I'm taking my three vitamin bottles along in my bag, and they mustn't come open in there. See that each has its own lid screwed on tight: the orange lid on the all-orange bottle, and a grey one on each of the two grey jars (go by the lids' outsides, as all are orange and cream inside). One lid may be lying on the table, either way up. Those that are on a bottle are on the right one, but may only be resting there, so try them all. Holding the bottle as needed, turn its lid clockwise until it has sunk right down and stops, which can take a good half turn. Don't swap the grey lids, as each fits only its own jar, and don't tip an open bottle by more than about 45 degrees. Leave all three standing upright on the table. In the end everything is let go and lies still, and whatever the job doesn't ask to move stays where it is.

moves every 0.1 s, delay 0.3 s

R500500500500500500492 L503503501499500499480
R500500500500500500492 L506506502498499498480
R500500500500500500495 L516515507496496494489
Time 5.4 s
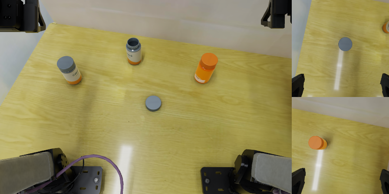C562 R576577335499588548600501499090 L436578333500589546600500500090

L525523511494492490500
L536534512490486486500
L542539512488481484500
L550545510486474484500
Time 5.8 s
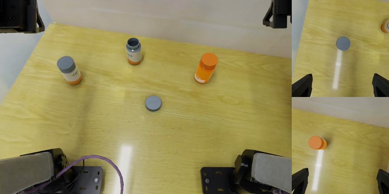C562 R576577335499588548600501499082 L439581333502590543600497501070

L554549508484469485500
L558551506484465487500
L559552504485461489500
L561552501488459491500
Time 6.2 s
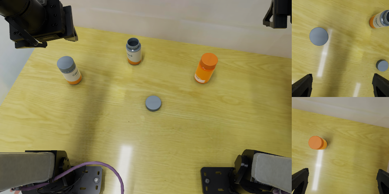C562 R576577335499588548600501499082 L457596335511595528597484518070

L562551499490457493500
L561550496492457494500
L560549495494457495500
L555546491495459495500
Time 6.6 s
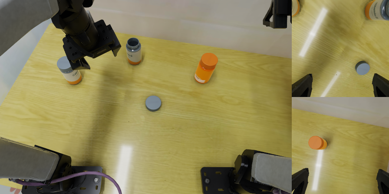C562 R576577335499588548600501499082 L476611333512598515588482545070

L551543490497461496500
L541536488497466497500
L533532488498470498500
L517522487496477500500
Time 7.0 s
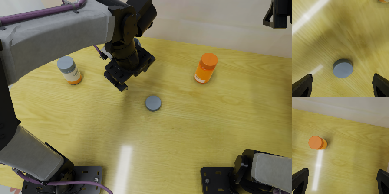C562 R576577335499588548600501499082 L496627329511599511568485572070

L504516484494483502500
L496509488494488503500
L494507491495493504500
L495506492496496504500
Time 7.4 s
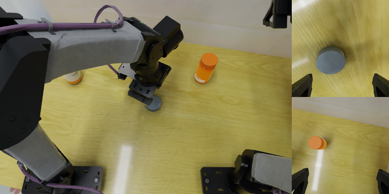C562 R576577335499588548600501499082 L508635325512599511548485586070

L495506492496498504500
L495505492497499504500
L495505492497499504500
L495505492497499504500
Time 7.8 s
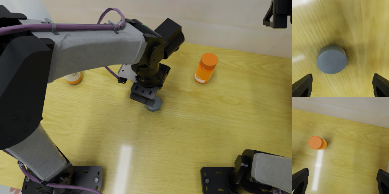C562 R576577335499588548600501499082 L508636325511599510542486590070

L494505493497499504500
L494505493497499504500
L494505493497499504500
L494505493497499504500
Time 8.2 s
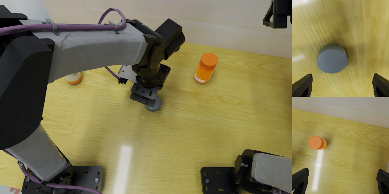C562 R576577335499588548600501499082 L508636325511599510541486590070

L494505493497500504500
L494505493497500504500
L494505493497500504500
L494505493497500504500
L494505493497500504500
L494504494497500503500
L496502497
L497501498
L498501499
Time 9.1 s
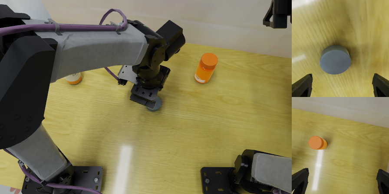C562 R576577335499588548600501499082 L507637323509599509542488590070

hold
hold
L499503500499499501500
L500505500
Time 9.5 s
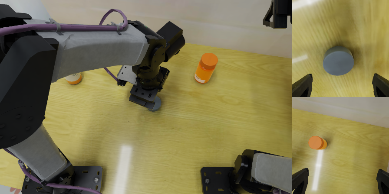C562 R576577335499588548600501499082 L507637323508599507542490590070

L501511500497499503500
L503514500497500504500
L505517500496500504500
L507515502497500504500
L509510504498500503500
L508508505498500502500
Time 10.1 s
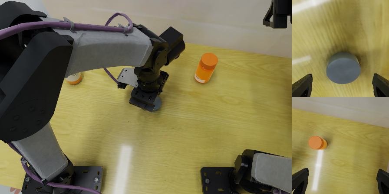C562 R576577335499588548600501499082 L506642321504600503542496591070

L507504504
L505501503
L505498503
L505496504
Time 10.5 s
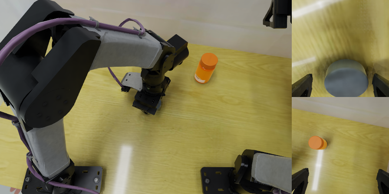C562 R576577335499588548600501499082 L507648321499600499542502591070

L505496504
L505496504
L505496504
L505496504
L504497503
L502498501
hold
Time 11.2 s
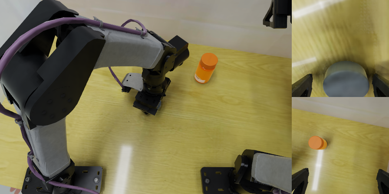C562 R576577335499588548600501499082 L508648322499600498542502591070

hold
hold
L500500500500500501460
L500500500500500501460
L500500500500500500460
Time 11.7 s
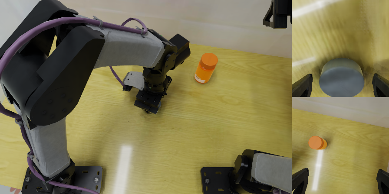C562 R576577335499588548600501499082 L508648322499600499542501591070

L500500500500500500460
L499500501500500500460
L499500501500500500460
R499498520509499496500 L499496500501500499490
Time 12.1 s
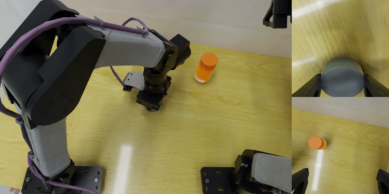C562 R576577335499588548600501499082 L508648322499600499542502591049

R499496541517498492500 L499492500
R490503554522496491500 L495482497502499498490
R483505561525496491500 L492472494503499497490
R474512561527497492500 L489463501504499496490
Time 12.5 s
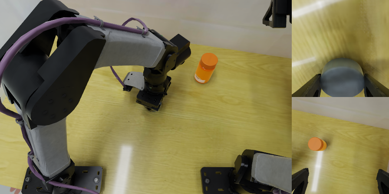C562 R575578337500586550600500501082 L508648322499600499542502591049

R469513561528498492500 L486460507505498495490
R463516556529499494500 L482466516503498497490
R460515552530501495500 L479468525
R456518544530502498500 L480466533
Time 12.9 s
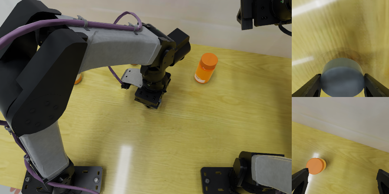C562 R565590354500577564599491511082 L507640321502600502541497591049

R453521538529503500500 L479465535
R451520529528503502500 L478468536500504499490
R449517523528504504500 L477473536498505500490
R448514514528503507500 L477479535497508500490
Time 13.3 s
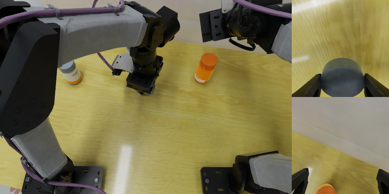C562 R549604363499564577597482516082 L502630332504600505537494593049

R448512507528503509500 L478481534497510500490
R449509500527502511500 L481482532498513500490
R449505497526501513500 L484483531499515501490
R450500493526500516500 L487486528500518501490
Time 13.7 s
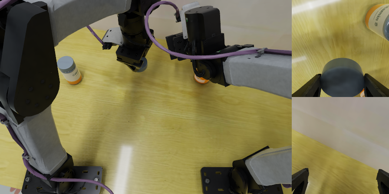C562 R532618365496552585596479518082 L496622344505600506538493592049

R452497490525500518500 L489488526500520502490
R457493488524499521500 L491490523501520503490
R461489487523499522500 L493492522501520503490
R470490488519499521500 L494494518502518503490
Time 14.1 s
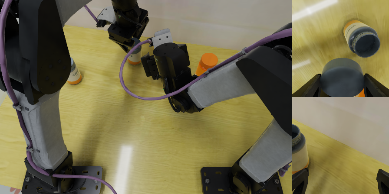C562 R511630360486535592596481522082 L492616357505600506551492586049

R475494488516499518500 L494496517502517503490
R484497492510499512500 L496497516504513502490
R489501496505499507500 L499496518506509500490
R495495500503500506500 L499497514505506500490
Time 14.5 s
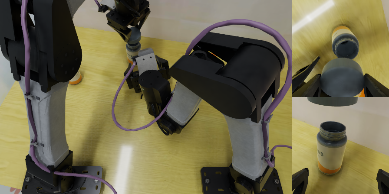C562 R500635355477522595596489525082 L492614362505600507563492577049

R497494502503501505500 L498497512505503500490
R498496501502501504500 L497499510504502500490
R498497501502501503500 L497499509504501500490
R498498501501501503500 L497499509504501500490
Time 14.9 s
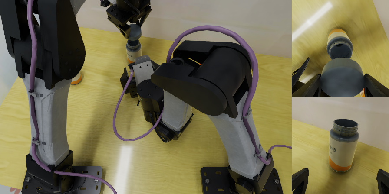C562 R497636353474517595596492527082 L493614365505600508570491571049

R498498501501501503500 L497499509504501500490
R498498501 L497499509503501500490
R498498501 L498500509503501499490
R498498501 L498499509503501499490
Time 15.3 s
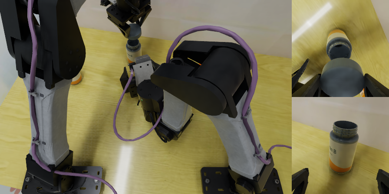C562 R496636354474516595596493527082 L492613365505599509570490571049

R498498501 L498499508503501499490
R499498501 L498499508503501499490
L498499508503501499490
L498499509503501499490
L498499509503501499490
L498500508503500499490
L498500508
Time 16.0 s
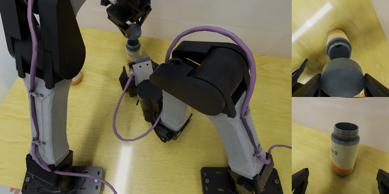C562 R496635354474515595596494527082 L492613365505599509570490570049

L498500507
L498500506
L497500506
L497500506
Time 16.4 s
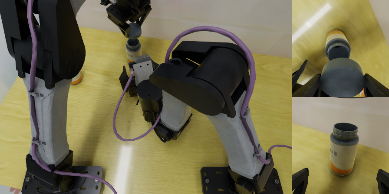C562 R496635354474514596596495527082 L492613366505599510571490570049

L497500506
L498500505
L498500505
L498500505
L498500505
R498501504 L497502505501500500490
R497503508501501500500 L498505505
R495505516502503501500 L497510504500500501490
R495507522502504502500 L497515503498500501490
R496507528502505502500 L497521501497500502490
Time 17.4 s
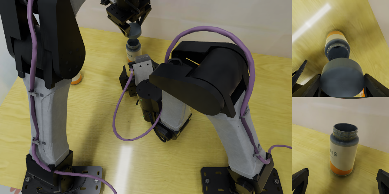C562 R495635355474514596596495526082 L492613366505599510570489570049

R499506532503506503500 L497524500496501502490
R501507529502506502500 L497522500496501502490
R501508524502505501500 L497519501497501502490
R503506516501504500486 L498514501
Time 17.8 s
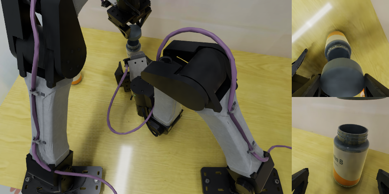C562 R492637361477511597597497524082 L492616366504600508571491570049

R503504511500503500486 L498511501
R505503506500502500492 L498508501
R505502505 L498507502
R505503504 L498506502
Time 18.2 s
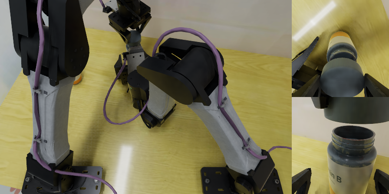C562 R491639368481508598598499519072 L492620365503600504571495570049

R505502503 L498506502
R504501503 L498506502
R504501503 L498506502
R504501503 L498506501
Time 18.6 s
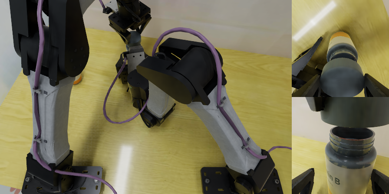C562 R491640368482508598598500519068 L492621365503600504571495570049

R504501503 L498506501
R504501503 L498506501
R503501502 L498505501
R502501501 L498505502
L498504502
L498503502
L498503502
L498503502
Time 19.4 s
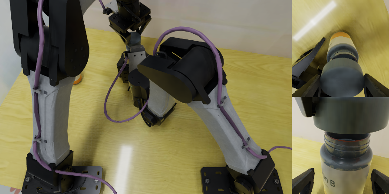C562 R492640369482508598598500518068 L492622365503600504571495570049

L498503501
L498503501
L498503501
L498503501
L498503501
L498503501
L498503501
L498503501
L498503500
L498501500
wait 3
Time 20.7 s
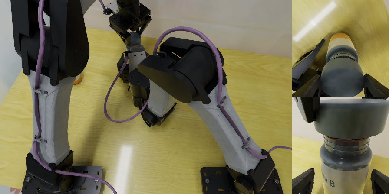C562 R492640369482508598598500518068 L492622365502600504572495570049

R501501500 L498501503500499500490
R503500500 L497502505
R503500500500500499494 L498502505
R502500500500500499494 L500500504
L502497503
L502495503
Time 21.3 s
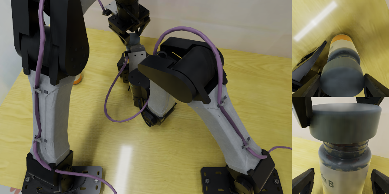C562 R493640369483508598598499517066 L491624366502600503571497570049

L502495503
L502495503
R500499499500500500460 L502495503
R500499499500500500460 L502495503
R501499499500500499460 L501496503
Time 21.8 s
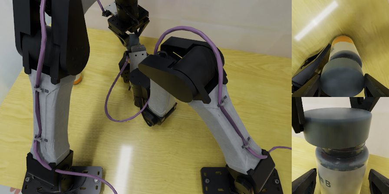C562 R493640369483508598599499517062 L491624366501600503571497570049

R501499499500500500460 L501496502
R501499499500500500460 L501497501
L501498501
L501498501
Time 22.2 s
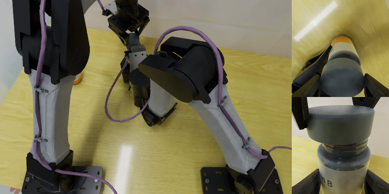C562 R493640369482508598598499518050 L491624366502600503571496570049

L501500501500500500490
L501503501499500500490
L501506501
L501508500497500501490
L501510500497500501490
L501512500497500501490
L500513499497500501506
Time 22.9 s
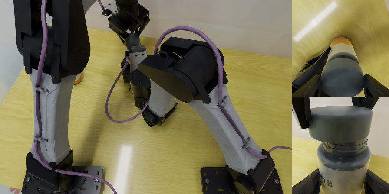C562 R493640369482508598598499518050 L491624367502600503571496570049

L500514500497500501500
L500515499497500501500
L500517499496500501500
L500517499496500501500
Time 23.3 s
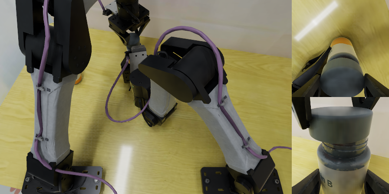C562 R493640369482508598598499518050 L491624367501600502571497570049

L500516499497500501500
L500516499497502501500
L500517499497505501500
L500516499497516502500
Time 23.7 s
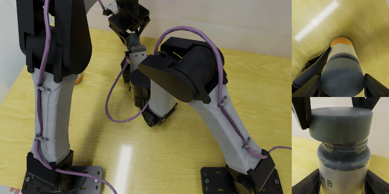C562 R493640369482508598598499518050 L491624367501600502571498570049

L500517498497526502500
L499517498497541503500
L499517498497552503500
L498517498497559504500
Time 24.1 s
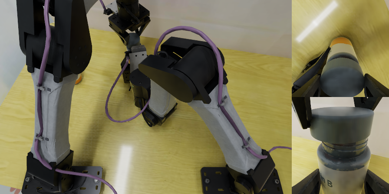C562 R493640369482508598598499518050 L491624367502600502576497565049

L497515498498563504500
L496511500500564504500
L496508500500565504500
L496507500501565504500
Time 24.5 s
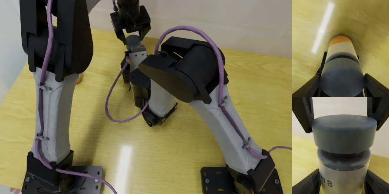C562 R493640369482508598598499518050 L491626366503600500597497524049

L496507500501566504500
L495507500501566504500
L495506500501566504500
R500500500 L500500500500500500500
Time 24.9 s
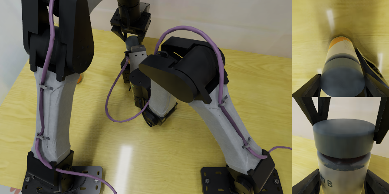C562 R493640369482508598598499518050 L491627367503600499593497464049

R500500500 L500500500500500500500
L498500500500495501500
hold
hold
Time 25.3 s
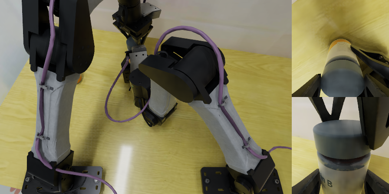C562 R494640369484508598599499516050 L492627368505600500575497434049

L495500499500500503500
L491500498500500505500
L492500498500500505514
L493500498500500504500
L495500498
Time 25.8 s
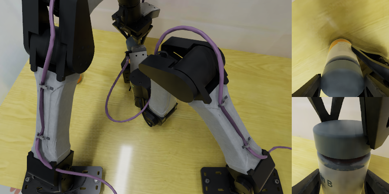C562 R493640369483508598598499518050 L491627368504600500576497436049

L498500497499500501490
L498500497499500501490
L498500497500500501494
R502500501 L496500499
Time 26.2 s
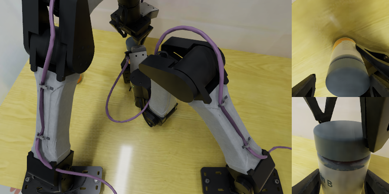C562 R493640369482508598598499518050 L490627368501600501576500435061

R502500501 L496500499
L496500499
L496500499500499501491
L496500499500500501491
L495500500501499502494
L495499500501499502495
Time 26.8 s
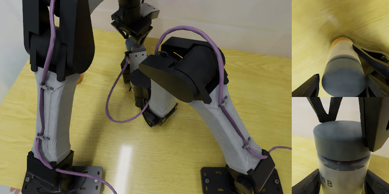C562 R493640369481508598598499519050 L491627367502600500576498435050

L495499500501499502495
L495500500501499502505
L495501500500502502500
L495503500500505502500
L495504500500516503500
L495506499499526503500
L494506500499540503500
L494506500500551503500
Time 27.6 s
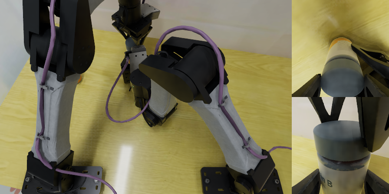C562 R493640369481508598598499519050 L491627367502600500573498432049

L494506500500558503500
L494506500500562503500
L494506500500565504500
R500500500 L500500500500500500500
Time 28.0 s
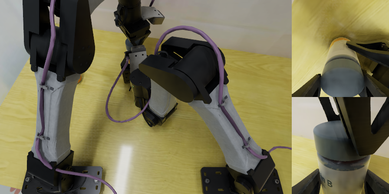C562 R493640369481508598598499519050 L491627368502600499546499411049

L500500500500500500500
L499500500500494500500
hold
hold
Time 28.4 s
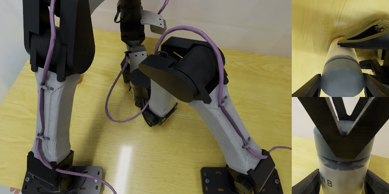C562 R493640369482508598598499518050 L492627368502600499511499401049

L495500501500498501514
L492500502501498502500
L493501502
R493500498500496500490 L497502500500499500490
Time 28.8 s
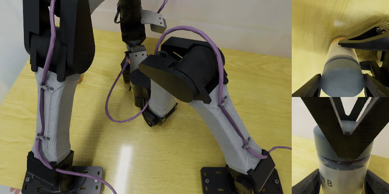C562 R493640369483508598598499517050 L491627368502600499511499401051

R491500498500495499490 L502501498499499499460
R491500498500495499490 L504500497499499498460
R491500498500495499490 L504500500500499498460
R491500497500495499490 L505500501501500497460
